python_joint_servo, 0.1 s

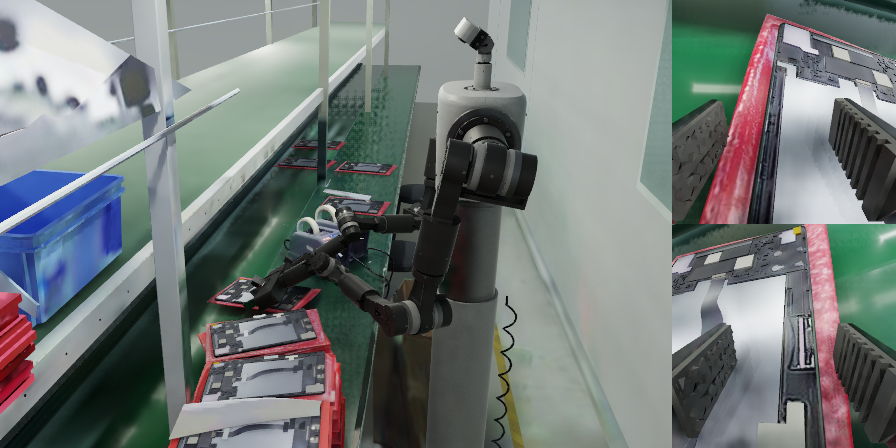R joints -83 97 56 -89 -36 56 61, 568 -81 46, 80 -1 -60, -20 -95 -26, 51. L joints -99 -96 146 -78 37 48 -72, 622 55 50, 77 -27 -58, -14 -96 26, 52. Camera 125 1767 930, 13 -93 -34, -99 -14 0
right.servo_j([-1.456, 1.699, 0.983, -1.551, -0.623, 0.970, 1.068])
right.gripper.move(0.051)
left.servo_j([-1.733, -1.682, 2.546, -1.362, 0.643, 0.839, -1.252])
left.gripper.move(0.052)

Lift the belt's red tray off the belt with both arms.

right.servo_j([-1.461, 1.686, 0.958, -1.562, -0.630, 0.975, 1.091])
right.gripper.move(0.048)
left.servo_j([-1.713, -1.682, 2.550, -1.375, 0.657, 0.837, -1.260])
left.gripper.move(0.047)
